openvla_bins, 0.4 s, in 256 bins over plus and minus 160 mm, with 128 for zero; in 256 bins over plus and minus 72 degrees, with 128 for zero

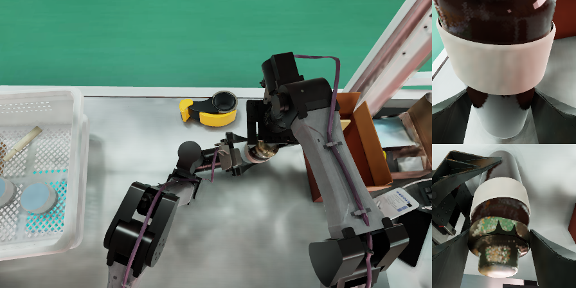R 121 -4 684, -9 14 99, 100 1 9, 68. L 107 21 793, 98 -20 2, 20 98 -10, 65. Camera 786, 0 -43 -90

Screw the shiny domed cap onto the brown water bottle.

129 129 128 125 134 172 80 128 128 127 128 128 128 70
